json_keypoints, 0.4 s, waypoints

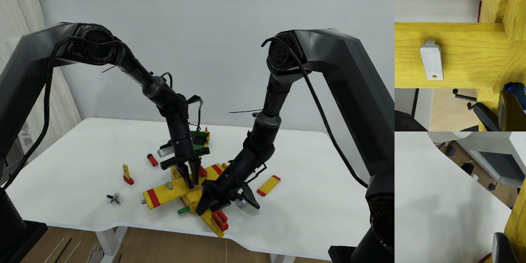R 180 -39 43, -40 58 -71, -41 58 71, 30. L 244 4 84, -38 -27 -88, 59 -81 0, 17. Camera -175 -57 511, 85 9 -52, 11 -99 0
{"right": {"points": [228.5, -109.0, 127.5, 190.7, -53.6, 24.9, 170.1, -24.9, 60.1]}, "left": {"points": [289.7, 36.3, 189.9, 255.4, -11.4, 83.6, 233.3, 18.9, 83.8]}}

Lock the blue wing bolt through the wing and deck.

{"right": {"points": [228.5, -109.0, 127.4, 184.5, -45.0, 35.4, 176.3, -33.5, 49.5]}, "left": {"points": [306.0, 49.3, 228.1, 271.4, 1.3, 122.0, 248.8, 32.0, 122.3]}}
